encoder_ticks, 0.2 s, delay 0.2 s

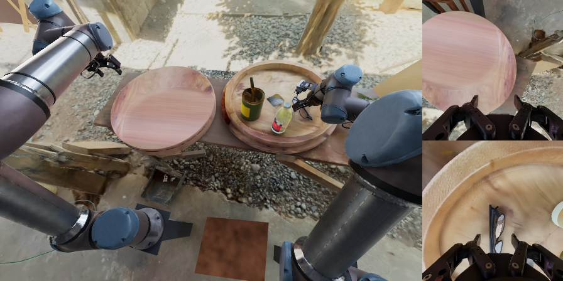R joints 83 -57 100 -149 -78 -34, 706 -252 39, 30 16 -94, -49 87 0, 78. L joints 108 -73 84 -113 -91 4, 594 670 264, 20 5 -98, -24 97 0, 87. Camera 78 0 764, 43 20 -88, 23 -97 -11
2988,1404,3185,351,1155,1656,78,3271,1219,3006,764,1017,2094,87

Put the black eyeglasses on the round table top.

2989,1402,3188,349,1153,1662,38,3271,1219,3006,763,1017,2094,87
